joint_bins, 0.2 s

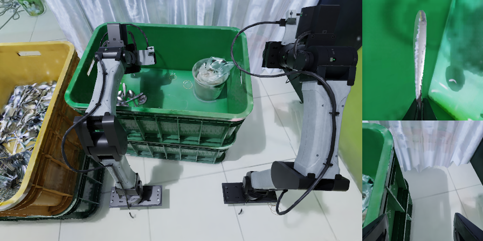R joints -4 81 117 -75 0 0, 330 -253 522, 78 -6 -62, -8 -100 0, 59. L joints 0 103 103 -46 2 83, 491 218 364, 70 -5 -72, -72 -12 -69, 4. Camera -120 33 941, 48 0 -87, -3 -100 -2

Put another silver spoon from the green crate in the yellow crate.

128 128 128 128 128 128 156 128 127 131 125 127 125 0
